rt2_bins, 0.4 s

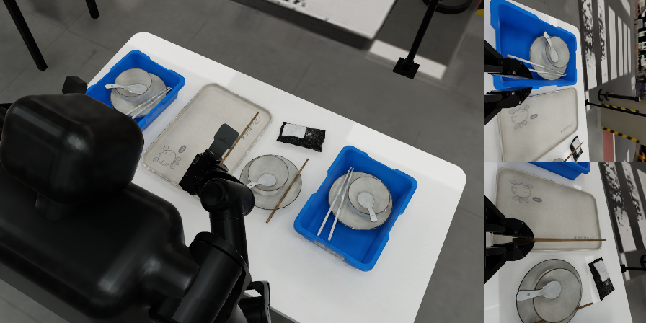R 422 6 111, 55 16 -82, -3 -98 -22, 5. L 392 323 170, 77 -14 -62, -17 -98 1, 14. Camera -151 -386 1285, 45 25 -86, 49 -87 0

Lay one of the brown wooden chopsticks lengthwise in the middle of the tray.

0 132 163 112 137 130 125 255 128 143 108 134 161 123 219
